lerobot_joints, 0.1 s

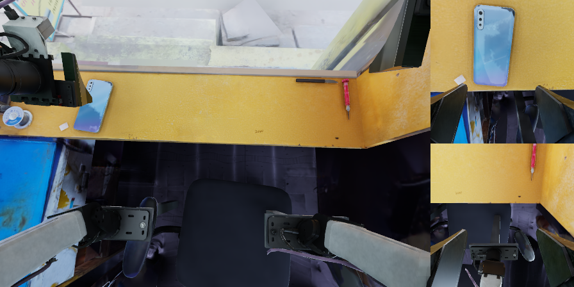R joints -10 86 110 -88 -6 -9, 278 -286 298, 44 4 -90, 2 -100 -3, 87. L joints 19 79 61 -45 10 19, 291 331 128, 48 -1 -88, -5 -100 -1, 87. Camera 92 -24 557, 22 3 -97, 4 -100 -2
{"right_j1.pos": -10.2, "right_j2.pos": 86.4, "right_j3.pos": 109.6, "right_j4.pos": -87.5, "right_j5.pos": -6.4, "right_j6.pos": -9.2, "right_grip.pos": 100, "left_j1.pos": 18.5, "left_j2.pos": 78.5, "left_j3.pos": 61.0, "left_j4.pos": -45.0, "left_j5.pos": 9.8, "left_j6.pos": 19.3, "left_grip.pos": 100}

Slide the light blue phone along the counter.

{"right_j1.pos": -10.2, "right_j2.pos": 86.4, "right_j3.pos": 109.6, "right_j4.pos": -87.5, "right_j5.pos": -6.4, "right_j6.pos": -9.2, "right_grip.pos": 100, "left_j1.pos": 20.4, "left_j2.pos": 80.4, "left_j3.pos": 54.1, "left_j4.pos": -31.9, "left_j5.pos": 13.1, "left_j6.pos": 23.2, "left_grip.pos": 100}
